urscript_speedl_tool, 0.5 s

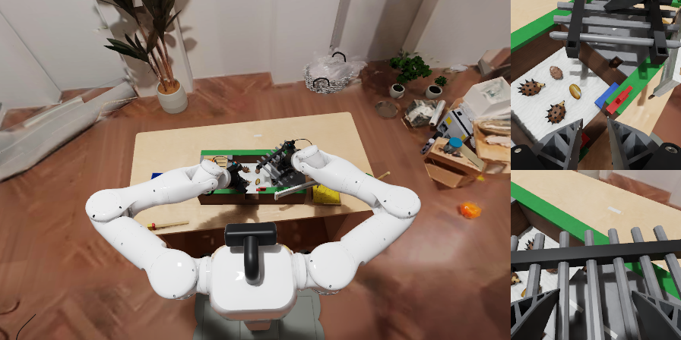R 96 1082 695, -34 77 54, 83 -2 55, 65. L -68 1074 588, 49 80 36, 68 -9 -73, 18. Camera 1273, -2 86 52, 100 2 0

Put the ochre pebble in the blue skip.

speedl(in_tool([-0.011, 0.066, 0.006, -0.42, 0.04, 0.52]), a=5) # right
rq_move(110) # right
speedl(in_tool([0.007, -0.010, 0.023, 0.26, -0.16, -0.34]), a=5) # left
rq_move(201) # left
